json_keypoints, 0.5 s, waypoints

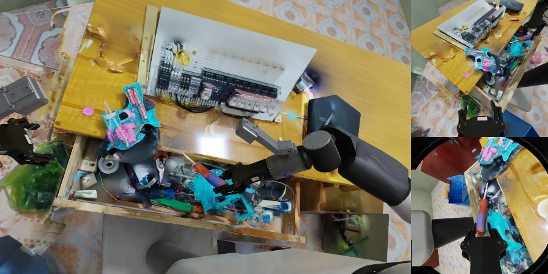R 222 -70 176, -18 65 -74, 74 -41 -54, 31. L 323 337 201, 25 -45 -86, -88 -48 -1, 68. Camera 149 174 811, 29 -31 -91, -7 -95 30
{"right": {"points": [243.1, -148.8, 264.0, 203.2, -59.9, 189.5, 241.0, -80.7, 162.0]}, "left": {"points": [293.6, 390.7, 303.9, 284.6, 315.6, 200.9, 362.3, 357.5, 201.3]}}

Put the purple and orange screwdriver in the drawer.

{"right": {"points": [211.2, 40.0, 220.8, 208.9, 88.1, 110.4, 227.9, 82.2, 109.2]}, "left": {"points": [293.5, 390.8, 303.6, 284.0, 315.4, 200.7, 362.6, 357.8, 201.0]}}
